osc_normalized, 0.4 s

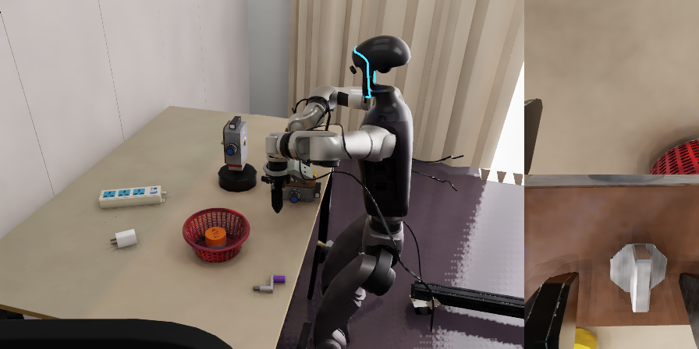R 236 13 68, -2 -3 -100, 98 18 -3, 48. L 226 202 99, -2 -3 -100, -29 96 -2, 81. Camera -97 1120 756, 32 -80 -51, -93 -37 0

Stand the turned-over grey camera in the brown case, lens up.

[0.000, -0.001, 0.003, 0.005, 0.001, -0.003, -0.46, 0.000, 0.000, 0.000, 0.000, 0.000, 0.000, -0.99]
